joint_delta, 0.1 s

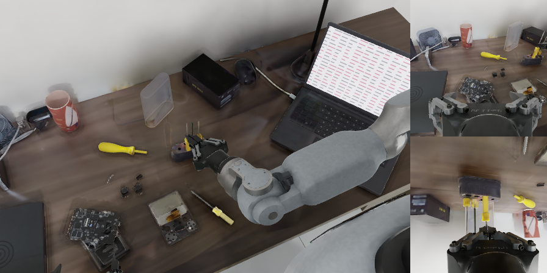R joints -19 69 -70 102 -112 -5 -72, 509 53 110, 89 19 -41, -21 98 0, 3. L joints 129 -72 -75 -135 -28 31 31, 296 353 171, 78 -19 -60, -24 -97 0, 102. Camera 5 233 971, 48 -22 -85, -41 -91 0

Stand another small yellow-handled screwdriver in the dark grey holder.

R473515529491490519473497
